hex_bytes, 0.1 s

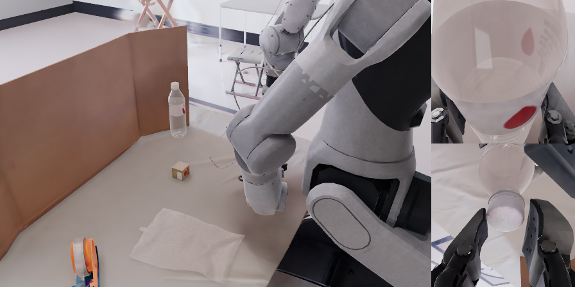R 171 541 993, -1 100 0, -86 0 -51, 32. L 174 680 1003, 16 14 98, 99 0 -16, 69. Camera 779, 0 53 85, 100 0 0

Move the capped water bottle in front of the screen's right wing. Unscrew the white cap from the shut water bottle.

80A8087FA7FD8026BCFFF7FE8037FA800800800C5D
